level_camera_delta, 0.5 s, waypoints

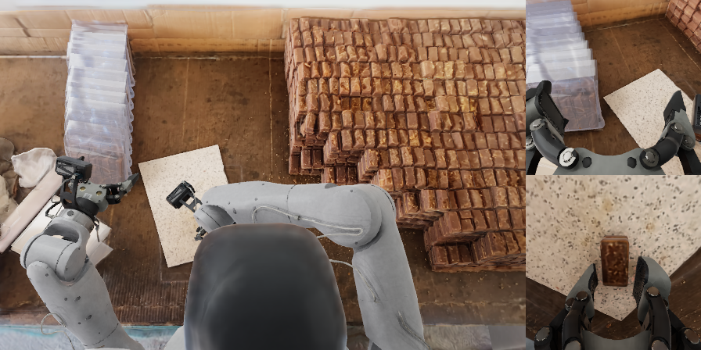R -137 1078 314, -22 96 19, 64 0 77, 44. L -352 884 391, 25 26 93, 97 0 -26, 121. Camera 1112, 1 92 39, 100 -1 0

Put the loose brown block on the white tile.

R504475498500500500505
